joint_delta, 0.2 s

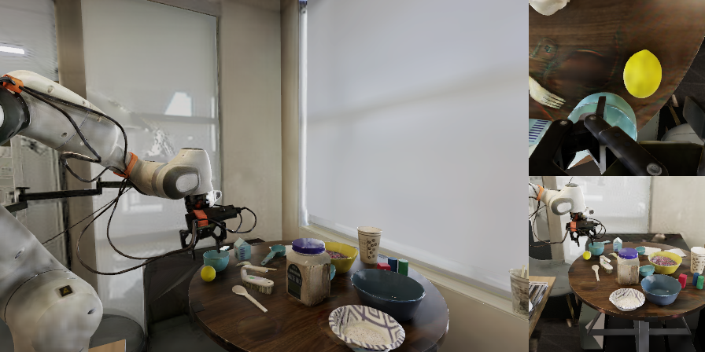R joints 29 -31 4 -151 5 130 -60, 344 231 84, 14 13 -98, -99 -1 -14, 76. Camera 154 -576 390, 44 90 -6, 90 -44 0

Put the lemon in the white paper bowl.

R507480499478500517509501
